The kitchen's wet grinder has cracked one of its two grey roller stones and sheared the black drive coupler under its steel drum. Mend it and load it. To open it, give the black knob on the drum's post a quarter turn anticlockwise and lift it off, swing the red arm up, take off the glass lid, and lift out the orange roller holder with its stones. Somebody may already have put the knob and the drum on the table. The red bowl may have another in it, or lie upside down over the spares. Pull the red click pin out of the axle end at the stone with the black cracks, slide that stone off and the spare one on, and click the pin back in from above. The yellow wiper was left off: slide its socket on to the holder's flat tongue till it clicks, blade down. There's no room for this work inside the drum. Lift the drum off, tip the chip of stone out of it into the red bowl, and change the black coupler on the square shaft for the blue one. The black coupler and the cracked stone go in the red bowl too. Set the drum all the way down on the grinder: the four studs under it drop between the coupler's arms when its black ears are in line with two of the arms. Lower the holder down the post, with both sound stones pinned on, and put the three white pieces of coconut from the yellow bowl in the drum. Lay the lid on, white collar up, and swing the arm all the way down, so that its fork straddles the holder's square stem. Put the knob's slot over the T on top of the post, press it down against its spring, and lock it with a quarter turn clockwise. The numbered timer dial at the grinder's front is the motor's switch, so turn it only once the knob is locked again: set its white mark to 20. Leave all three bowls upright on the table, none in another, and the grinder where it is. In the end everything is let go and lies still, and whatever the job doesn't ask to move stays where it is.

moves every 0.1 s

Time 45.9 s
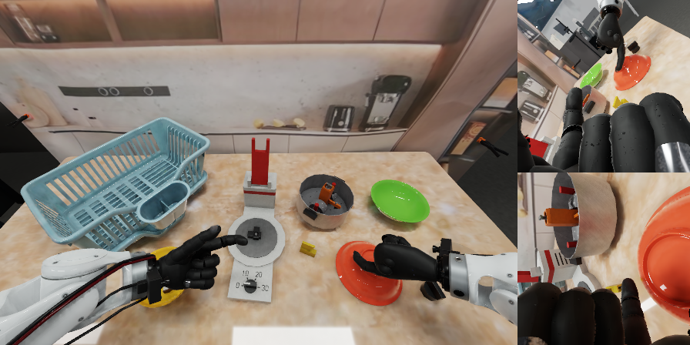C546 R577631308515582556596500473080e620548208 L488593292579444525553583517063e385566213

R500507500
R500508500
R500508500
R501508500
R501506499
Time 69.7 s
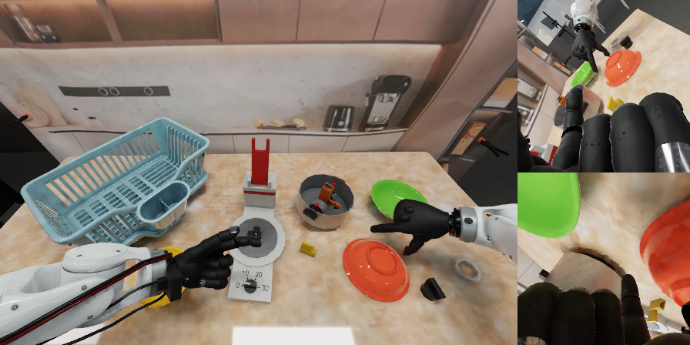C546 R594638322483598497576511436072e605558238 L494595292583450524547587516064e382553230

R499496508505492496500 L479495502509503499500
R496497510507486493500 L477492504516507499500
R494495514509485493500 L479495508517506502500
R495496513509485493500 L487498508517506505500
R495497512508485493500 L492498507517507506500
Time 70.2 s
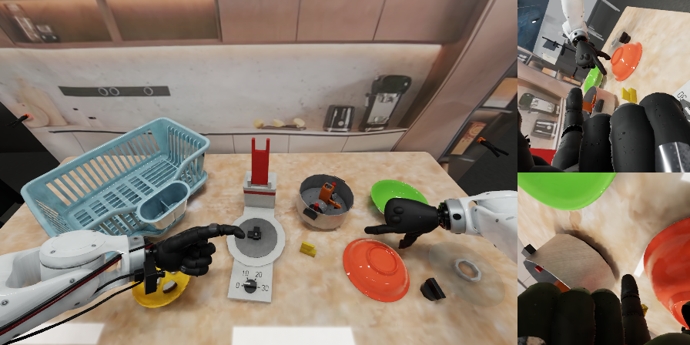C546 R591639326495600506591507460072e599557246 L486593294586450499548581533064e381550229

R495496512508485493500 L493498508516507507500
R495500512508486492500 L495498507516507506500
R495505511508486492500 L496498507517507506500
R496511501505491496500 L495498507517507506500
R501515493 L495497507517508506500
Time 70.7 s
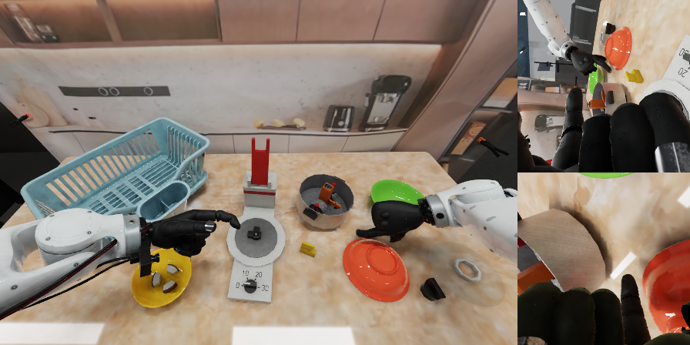C546 R587641330503598517598500482072e589557255 L483592297590463476544575550064e381549231

R503510485 L495498507517508507500e503503503
R500502483 L496498507517507506500e503503503
R497497477 L496497507516507505500
R494497474 L496498507516507506500
R494497472e529488470 L495498507517507507500
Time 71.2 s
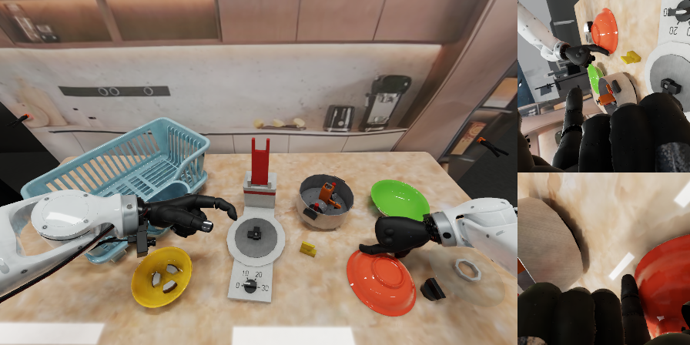C546 R587645320504599517598499481072e604557240 L481591300588485455544562565064e382549234

R495497471e525486473 L495498506517508506500
R496499469 L496498506517508506500
R496500469 L496498507517507506500
R496499470 L496497507517507506500
R496498471 L496497506516508506500
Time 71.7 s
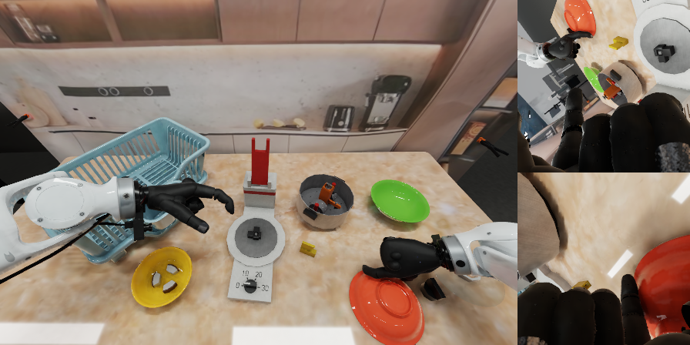C546 R584645303504599517598500481072e615551227 L479591303579515441548544576064e383547236

R497498472 L496497506516508506500
R496497472 L496497506517507506500
R498497484 L498497504510504503500
R499498486 L499497503508504503500
R499498485 L497499503511505504500
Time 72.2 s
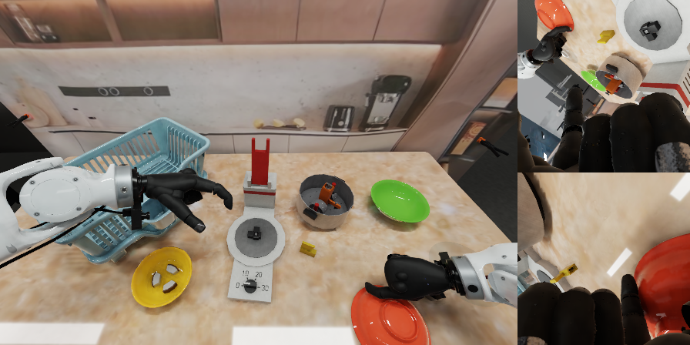C546 R582644293503598517598500481072e619546220 L477590306571536439553530579064e383546238

R499498482 L498498503511505503500
R500498489 L499499501505503502500
R501498492 L499498501504502501500
R501498493 L499499502506503502500
R501498492 L499499502505503502500
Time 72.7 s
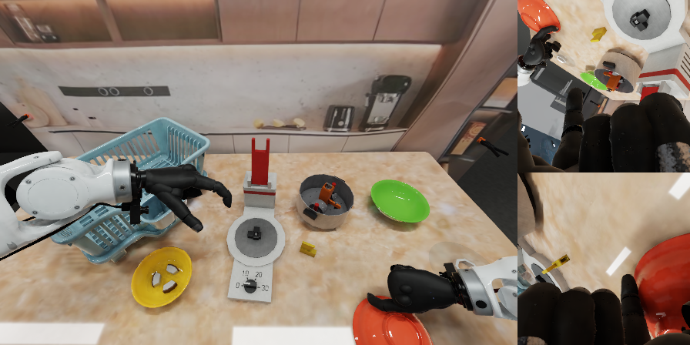C546 R581644287503598517598500482072e620543216 L476590307566546440556523579064e383546238

R501499493 L500498501505502501500
R501499493 L499499501505502501500e500504498
R501498493 L499499500504502501500
R501498492 L499499500504502501500
R502498496 L500500500503502501500
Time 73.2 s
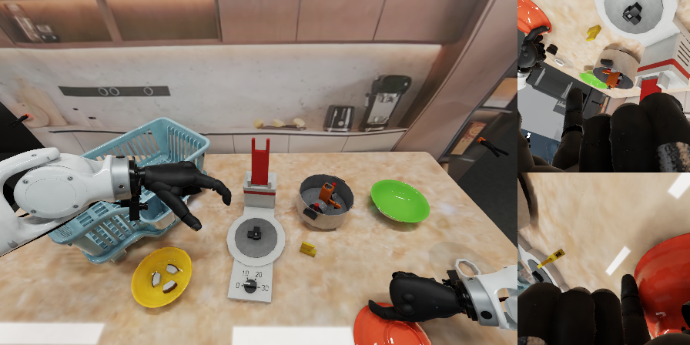C546 R580644284503598517598500482072e621542215 L475590308563552442558519579064e383546238

R502499499
R502499501
R502498501
R502498501
R502499501
R502499501
R502499501
R502499501
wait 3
R500484501498502501463 L499499501505502502500
R500470502497505502463 L498499503510505504500
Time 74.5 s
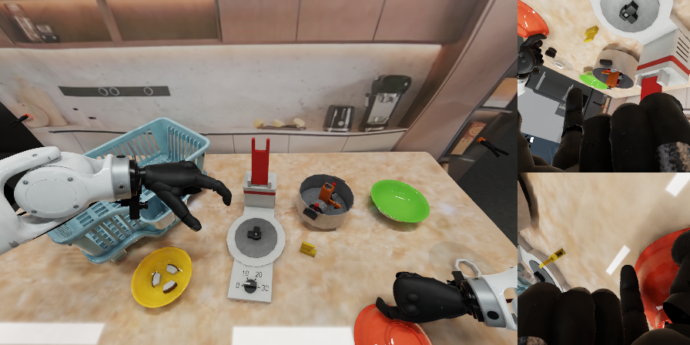C546 R581640283503599514598500479044e622539213 L475590308559557443560516578064e383546238

R499466505498505502486 L498498503510505504500
R498473499494508503500 L497498505512506505500
R498477495490512505500 L496497505516507506500
R499481492489513505500 L497496506517507505500
R499485492489513505500 L496497504516508506500
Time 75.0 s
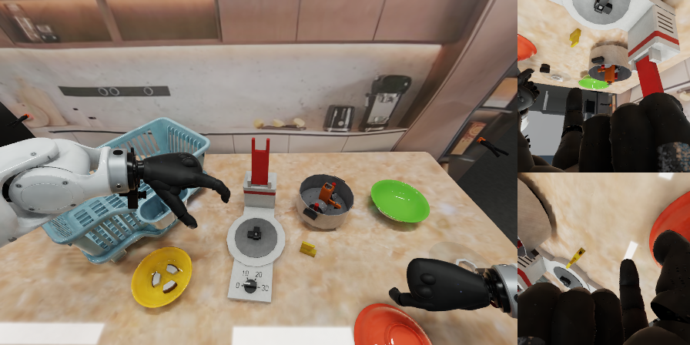C546 R582628281496600499591503459036e624530209 L473589311546576454569502572064e383545238

R499487491489513505500 L496497505516508506500
R499489491489513505500 L496496505517507506500
R500490490488513505500 L495498505516507506500
R500491490488514505500 L496498504516508506500
R499491491488514505500 L496498505516508506500
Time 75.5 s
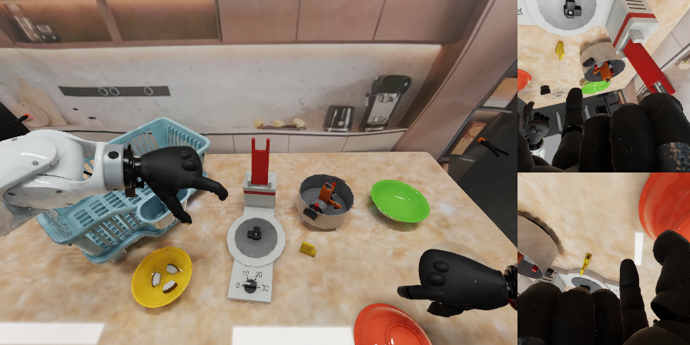C546 R582622277483597480577500436036e624524205 L471589314530592476579490560064e383544237

R499492490488513505500 L496497504516507506500
R499493490488513505500 L495498505516507506500
R500494490488513505500 L496498505517507506500
R499494490488513505500 L496498505517507506500
R499494490488513505500 L496498504516508506500
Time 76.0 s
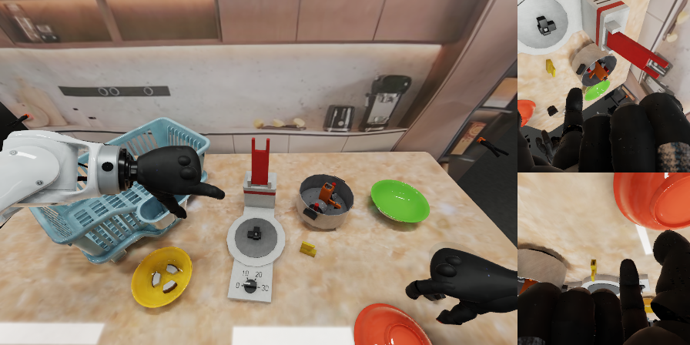C546 R582618273467588467558491419036e624520202 L469588317517598503588483544064e382544236

R499494490488513505500 L497499502509504503500
R500494490488513505500
R499494490488513505500
R499494490488514505500
R499495490488513505500
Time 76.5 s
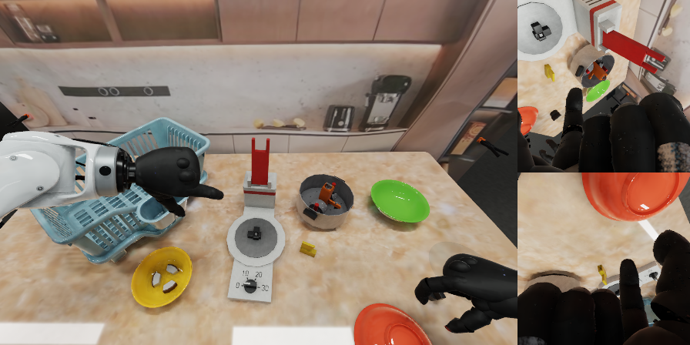C546 R582614270448576460536477410036e624515200 L468587318516598507590482541064e381543235

R500495490489513506500
R499496490489513506500
R500497489488513506500
R499498489489513507500
R500499489489514507500
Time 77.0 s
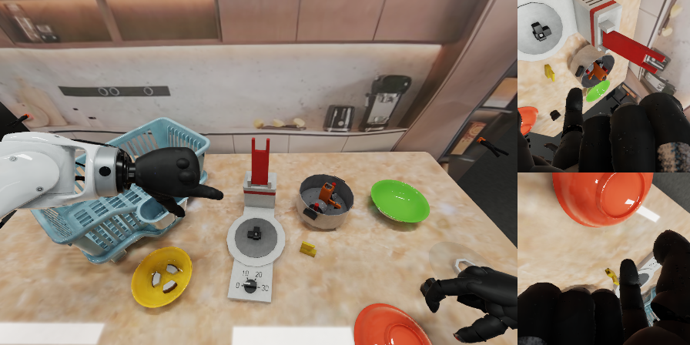C546 R583612266431562462518464409036e623511198 L468588317516598507589482541064e381543235

R500499489489514508500e498490503
R500500489489513508500e498491503
R500501489489513508500
R500501489490513508500
R500502488490513509500
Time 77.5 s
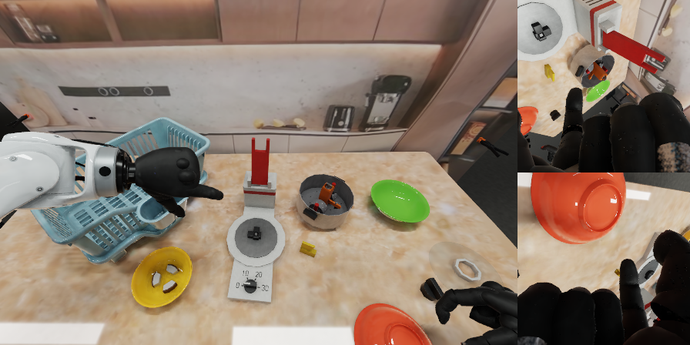C546 R583611261413541474500447415036e622507199 L468588317516598507589482541064e381543235

R500502488490513509500
R501504488490513509500
R501504488491514510500
R501505488491514510500
R501506488491514510500
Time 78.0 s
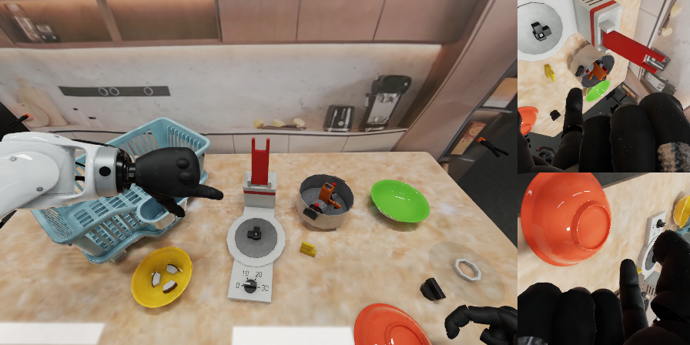C546 R584612257403522494490433426036e622507199 L468588317516598507589482541064e381543235

R501507488492513510500
R500508488492513511500
R500508488492514511500
R499509487493514511500
R499509487493514511500
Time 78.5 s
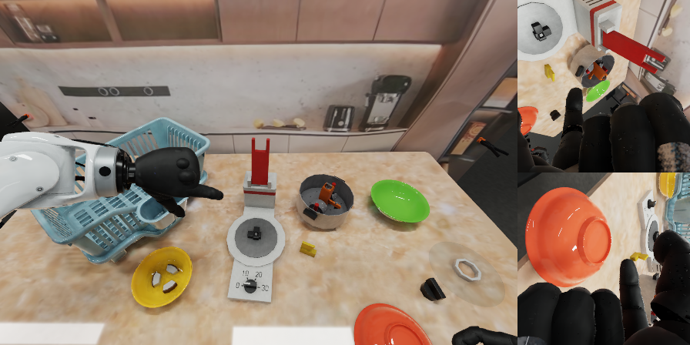C546 R585615253402503519486422439036e623510200 L468588317516598507589482541064e381543235

R500510487493513511500
R500510488493513512500
R499510488493514512500
R499510487493514511500
R499510487493514511500
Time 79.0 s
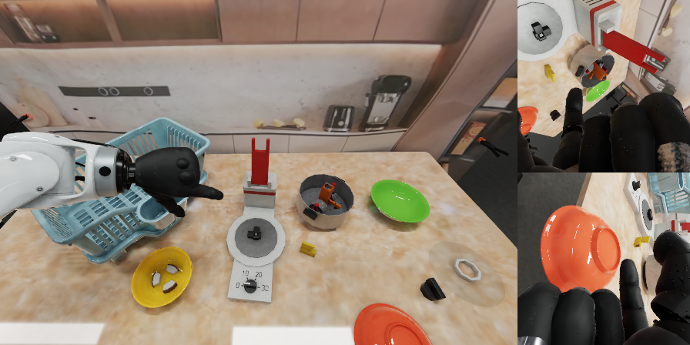C546 R587619248410488542488414450036e624515201 L468588317516598507589482541064e381543235

R499510488493514512500
R499511487493513512500
R499513487494513511500
R499514488494514511500
R498517488493514512500
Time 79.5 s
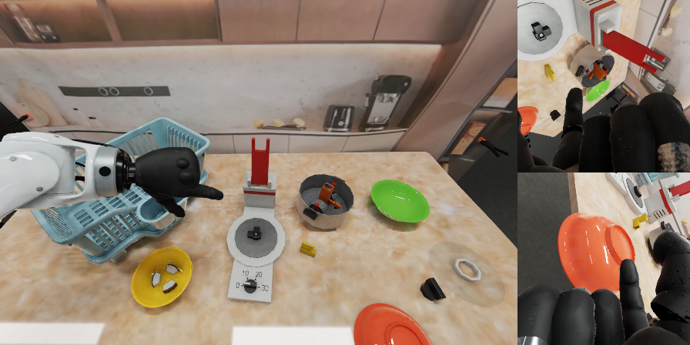C546 R588625244429477566495407463036e624523202 L468588317516598507589482541064e381543235

R498519488493513512500
R498523488494513511500
R499524489495512510500
R497517492496507507500
R498515494497505505500
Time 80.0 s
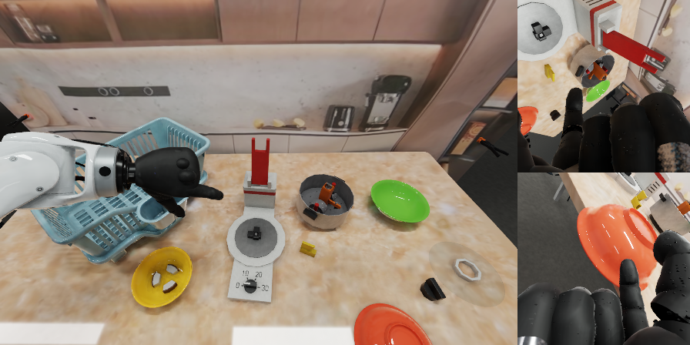C546 R588635239451474583505404472036e623536203 L468588317516598507589482541064e381543235

R499515496498505504500
R497514496498504504500
R498511497498503503500
R498508498499502503500
R498507499500502502500
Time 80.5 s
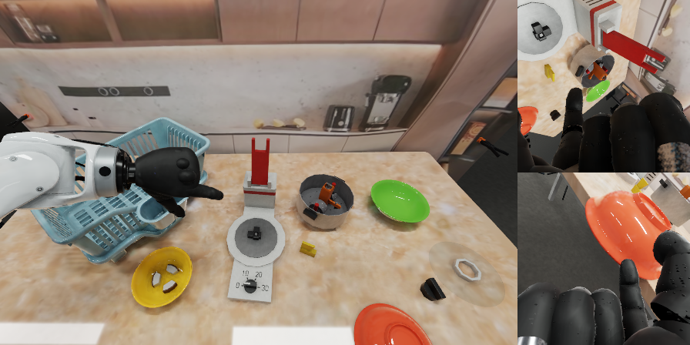C546 R589641237458474587508404475036e622541202 L468588317516598507589482541064e381543235

R498507499499502502500
R498507499499502503500
R498507499499502502500
R498505499
R498502500
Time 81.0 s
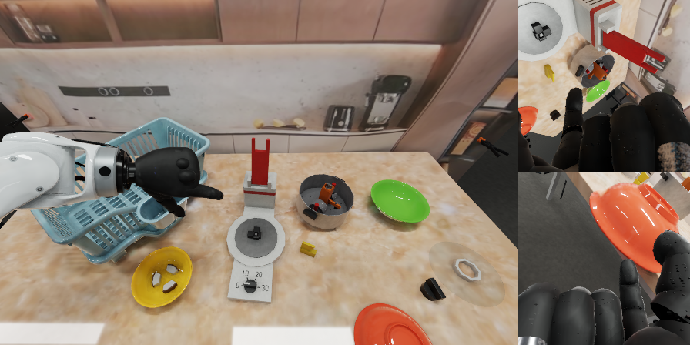C546 R589644237461475589510403476036e621544202 L468588317516598507589482541064e381543235

hold
R498500500
R498500500
R498500501
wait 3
R497508498501503501500
R495517496501505501500
R493515501500503500500
R494508509
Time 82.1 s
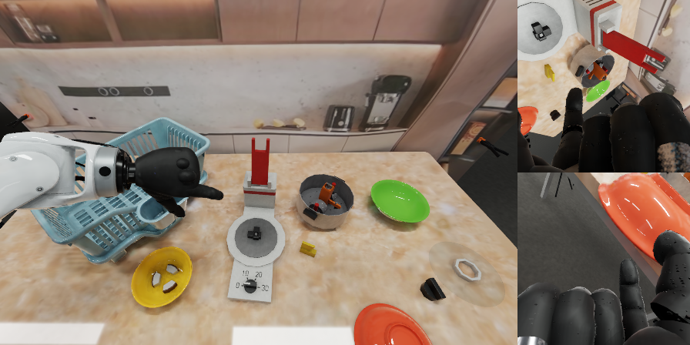C546 R586649237466474590509403476036e619550201 L468588317516598507589482541064e381543235

R495501515
R494498517
R494496517
R495495516
R498492510e503492496
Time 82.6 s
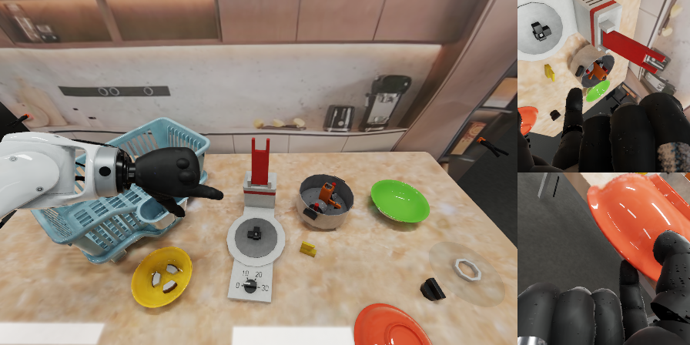C546 R583649244466474590509403476036e619550203 L468588317516598507589482541064e381543235

R500490504e503490494
R502489500
R501487500
R501483501
R500479502
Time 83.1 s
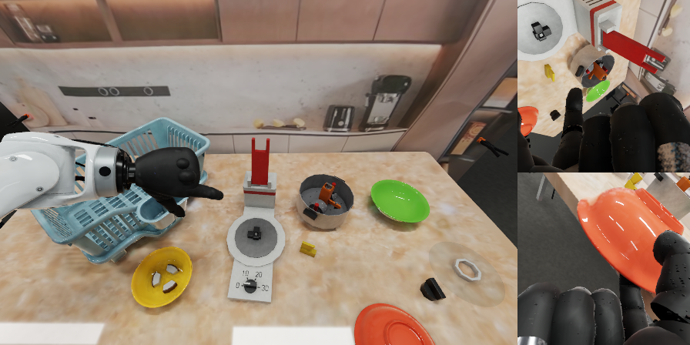C546 R583641245466474590509404475036e622543202 L468588317516598507589482541064e381543235

R499477503
R499477504
R498478504
R498478505
R499486503
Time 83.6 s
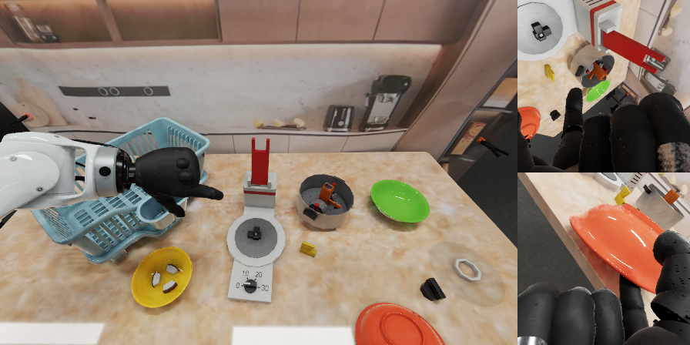C546 R582631247466473590509404475036e624533202 L468588317516598507589482541064e381543235

R500495501
hold
hold
hold
R501500500500501500465
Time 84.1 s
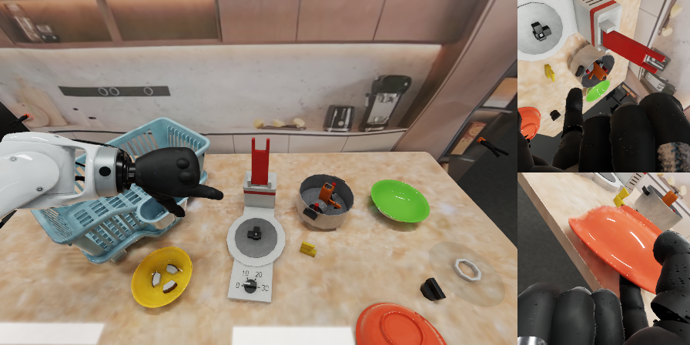C546 R582630248466473590509404475021e624532202 L468588317516598507589482541064e381543235

R500500500500501500465
hold
hold
hold
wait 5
R499492504
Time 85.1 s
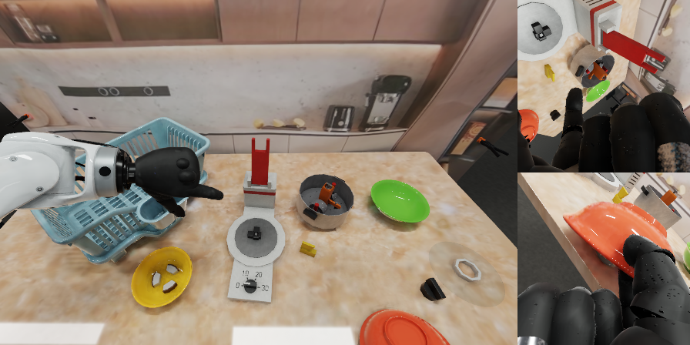C546 R582630248466473590509404475002e624532202 L468588317516598507589482541064e381543235

R497483509
R496477512
R495476514
R495472515
R495468515
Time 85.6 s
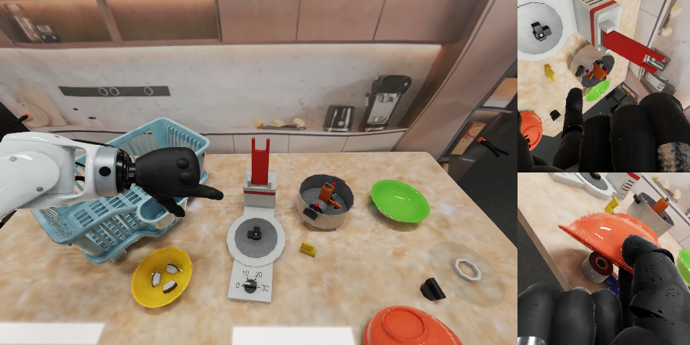C546 R580621252467475591509403476001e624523203 L468588317516598507589482541064e381543235

R495464515
R495461514
R497474509
R498490505
R500498502
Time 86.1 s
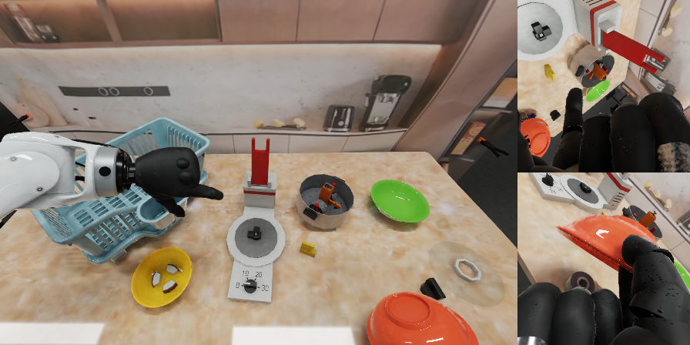C546 R579608256467474591509403476001e623510203 L468588317516598507589482541064e381543235

R500498502
R500498502
R500498502
R500498502
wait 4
R497495506499494494500
R494491512499489488500
R493488516500488486500
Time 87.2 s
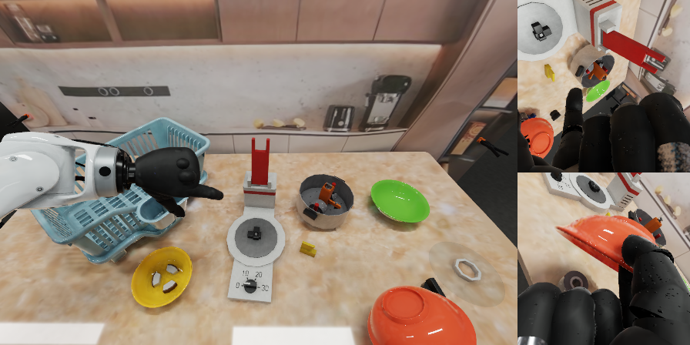C546 R578606259457478588502403477001e622506203 L468588317516598507589482541064e381543235

R492488515499487486500
R492488515499487486500
R492488515500487486500
R492488515500486487500
R493489515500486487500
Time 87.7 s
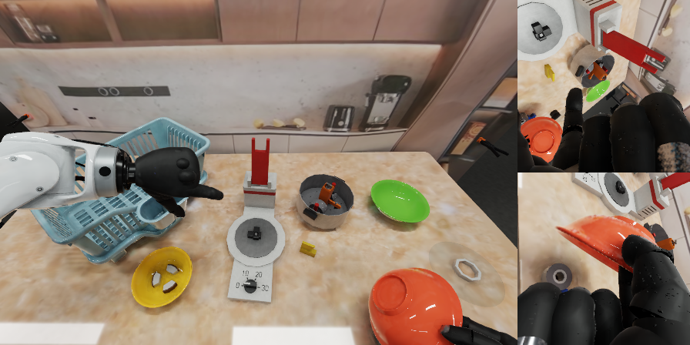C546 R573601266431496572482404477001e618494203 L468588317516598507589482541064e381543235

R493489515500486487500
R492490514500486487500
R492490514501485488500
R491491513501485488500
R492492512502485488500
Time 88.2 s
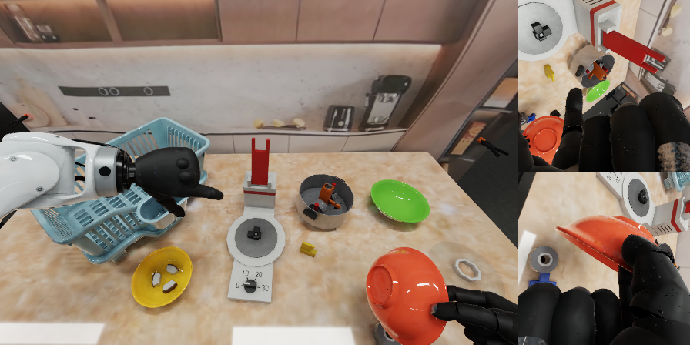C546 R569596272415514551467410470001e615488204 L468588317516598507589482541064e381543235

R492493512503484489500
R493495510503484489500
R494496510503485489500
R493497509504485490500
R493498508505484490500
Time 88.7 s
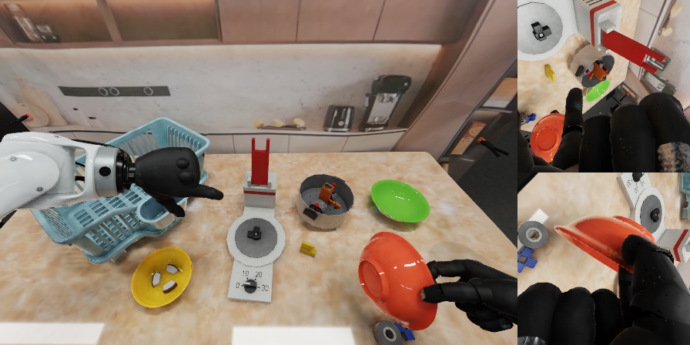C546 R565594277408530525461420454001e614487205 L468588317516598507589482541064e381543235

R493500506505484491500
R492501505505484491500
R492502504505485491500
R492503504506485491500
R492505502507485492500e505510504
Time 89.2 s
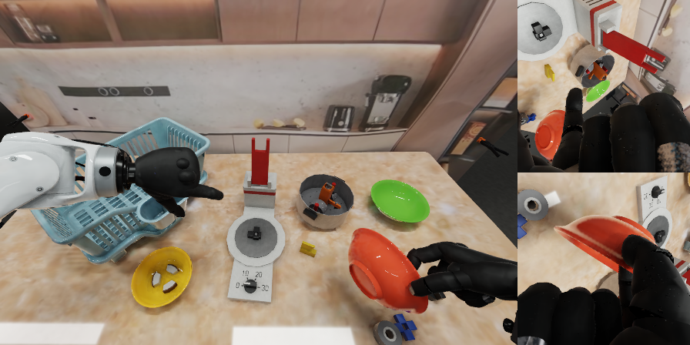C546 R562595278410543504464431437001e615488208 L468588317516598507589482541064e381543235

R492506501507485492500e505510504
R492507500507485492500
R492508499507485492500
R493509498508486492500
R492510497510486493500
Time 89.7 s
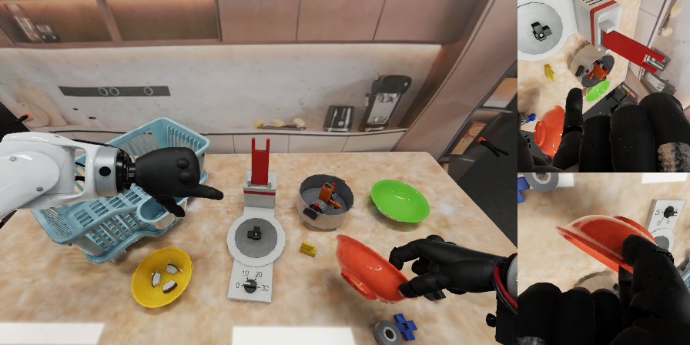C546 R558599278421560485477448418001e617492212 L468588317516598507589482541064e381543235

R491511494511487494500
R491512492511487494500
R491513491511488495500
R491514491512489496500
R492515490513489496500
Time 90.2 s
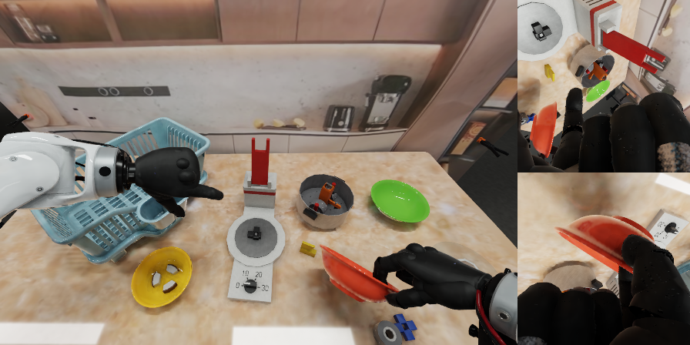C546 R553604275433572483494472404001e619498214 L468588317516598507589482541064e381543235

R492516488513490495500
R493517487514491495500
R492516487514491496500
R493518487514492496500
R494518488515493496500
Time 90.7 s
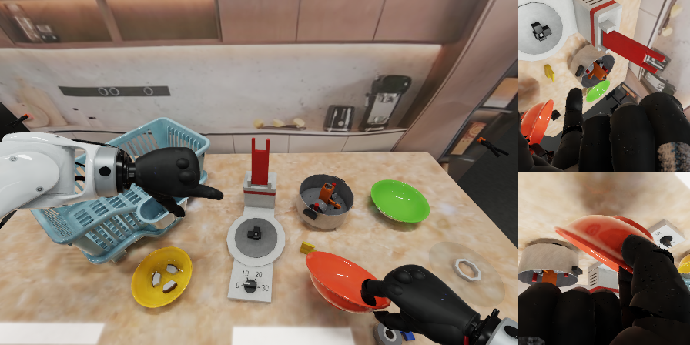C546 R549612270443582494511501401001e622510214 L468588317516598507589482541064e381543235

R495519487515494496500
R495519486515494496500
R495519486516495496500
R495519487517496496500
R495520486516496496500
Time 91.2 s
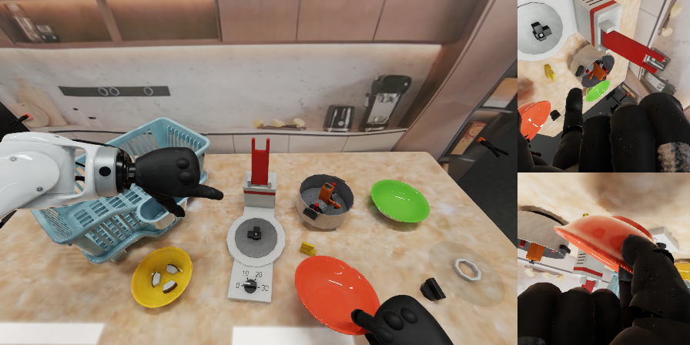C546 R546620264450586515525530408001e624529203 L468588317516598507589482541064e381543235

R496520486516496496500
R497518488515498497500
R497516489513499498500
R497513491511498498500
R499508495505499499500
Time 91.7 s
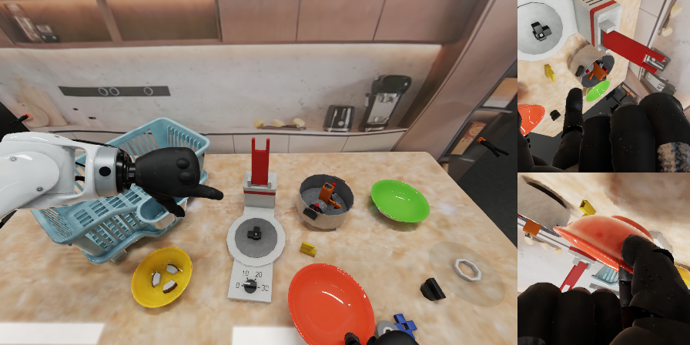C546 R544627259454583532532549419001e620544192 L468588317516598507589482541064e381543235

R499506496504500499500
R498506496506499499500
R497507494506499499500
R498507495507499498500
R497506495507499499500
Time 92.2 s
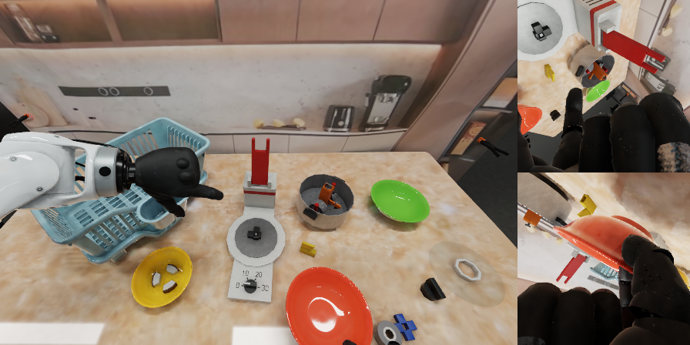C546 R543630258455580540535557426001e618549188 L468588317516598507589482541064e381543235

R498506495505500499500
R499504497
R499501498
hold
hold
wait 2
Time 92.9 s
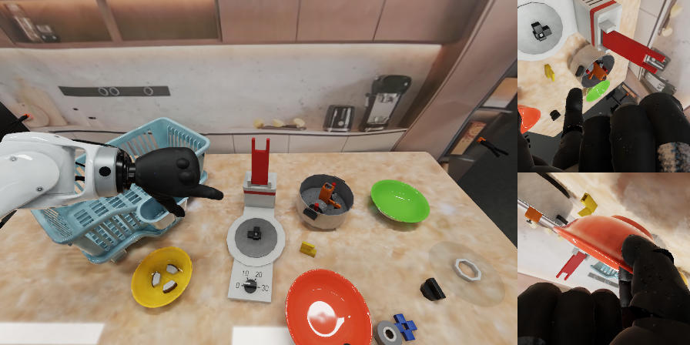C546 R543631257456579543536559427001e616551187 L468588317516598507589482541064e381543235

hold
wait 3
R501510501500496501500
R503518502500492502500
R506520504500493501500
R505516504500495501500
